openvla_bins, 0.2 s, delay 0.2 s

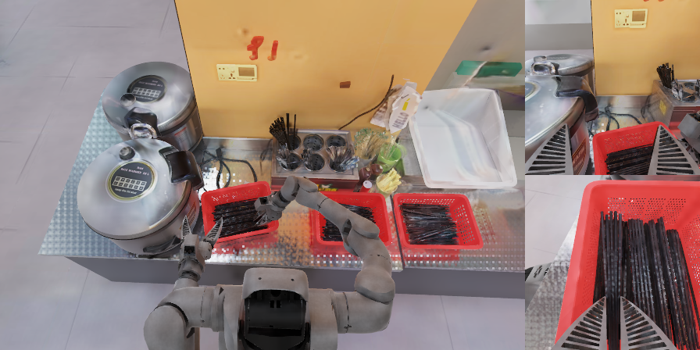R -25 218 1482, -48 54 69, -23 -84 49, 15. L -216 165 1178, 4 -62 78, 100 5 -2, 119. Camera 1478, -1 -50 -86

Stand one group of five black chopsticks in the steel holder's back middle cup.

128 123 121 128 128 128 15 128 128 128 128 128 128 253
